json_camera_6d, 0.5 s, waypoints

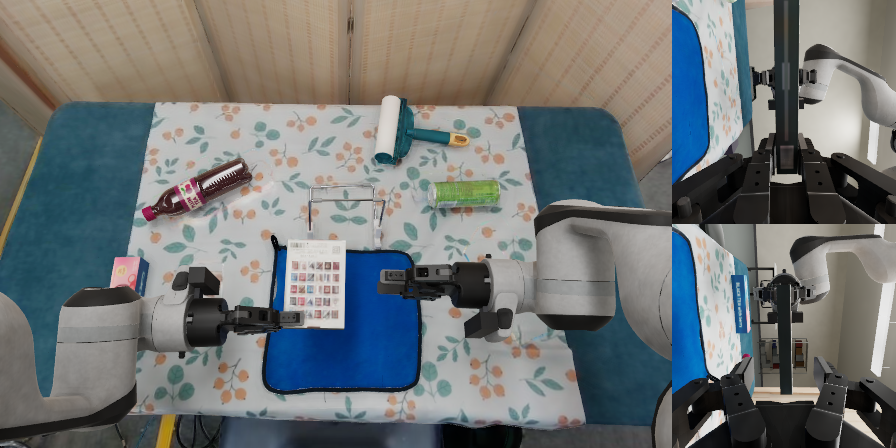R 85 95 688, -100 -3 3, -1 -39 -92, 55. L -69 151 664, 100 -2 1, 0 -37 -93, 17. Camera 853, -1 -39 -92
{"right": {"position": [0.085, 0.095, 0.688], "rotation": [-0.037, 0.918, -0.394, -0.015, -0.395, -0.919], "gripper": 0.055}, "left": {"position": [-0.069, 0.151, 0.664], "rotation": [-0.026, -0.927, 0.373, 0.004, -0.374, -0.928], "gripper": 0.017}}

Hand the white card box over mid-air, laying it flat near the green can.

{"right": {"position": [0.085, 0.095, 0.687], "rotation": [-0.038, 0.918, -0.394, -0.013, -0.395, -0.919], "gripper": 0.055}, "left": {"position": [-0.069, 0.142, 0.667], "rotation": [-0.017, -0.917, 0.398, -0.005, -0.398, -0.917], "gripper": 0.000}}
